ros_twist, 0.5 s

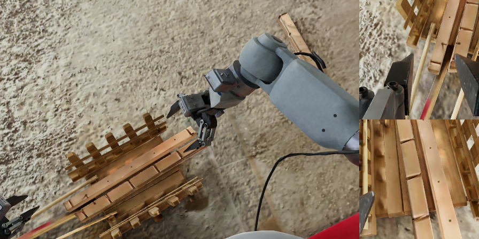R 463 -131 191, -4 66 -75, 100 7 2, 97. L 407 227 232, 37 -59 -72, -87 -49 -4, 35. Camera 91 -2 1195, 37 -14 -92, -35 -94 0

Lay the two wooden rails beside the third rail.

right_twist: {linear: {x: 0.005, y: 0.025, z: -0.011}, angular: {x: -0.04, y: 0.02, z: 0.21}}
right_gripper: {position: 0.096}
left_twist: {linear: {x: 0.000, y: 0.000, z: 0.000}, angular: {x: 0.00, y: 0.00, z: 0.00}}
left_gripper: {position: 0.035}
